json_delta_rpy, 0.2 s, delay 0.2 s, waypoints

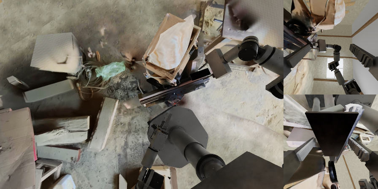R 457 -292 1101, -6 51 -86, -95 23 20, 63. L 393 45 1306, 53 -85 -4, 5 -1 100, 78. Camera 524 109 2029, 3 -2 -100, -54 -84 0

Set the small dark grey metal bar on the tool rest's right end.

{"right": {"position": {"x": 0.5, "y": -0.2, "z": 7.3}, "rotation": {"roll": -0.2, "pitch": 0.2, "yaw": 0.3}, "grip": 0.79}, "left": {"rotation": {"roll": -0.1, "pitch": 0.4, "yaw": 0.1}}}
